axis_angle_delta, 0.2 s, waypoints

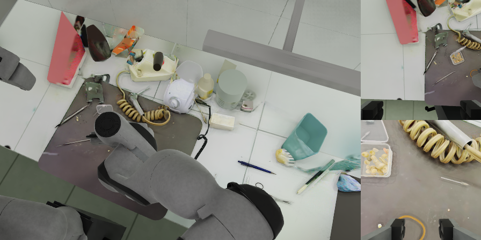R 338 265 61, 14 6 -99, 43 -90 0, 36. L 308 553 337, 4 0 -100, 3 -100 0, 78. Camera 112 -33 1105, 33 14 -93, 39 -92 0

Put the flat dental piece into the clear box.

right position: -2.2 -5.2 0.4; rotation: -0.35 0.81 0.47 4.2; gripper: 3.6
left position: 0.0 0.0 0.0
